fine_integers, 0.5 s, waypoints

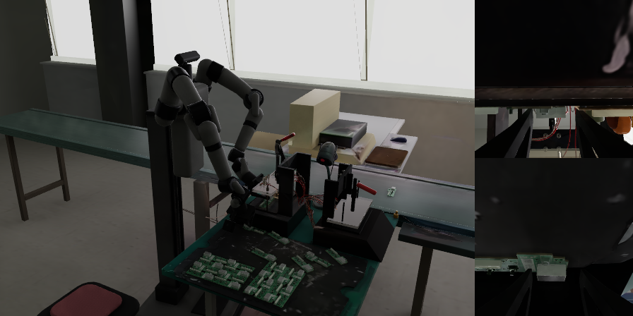R 342 -222 28, 11 44 -89, -97 26 1, 42. L 400 -79 99, 84 -13 -53, 16 99 2, 38. Camera 816 -1661 864, -31 89 -34, 94 33 0
34201,-22249,2835,-16755,21805,4097,4232,39991,-7900,9863,1791,21173,-754,3780

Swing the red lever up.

34303,-22393,2755,-16728,21853,3975,4177,39991,-7900,9863,1791,21173,-754,3704
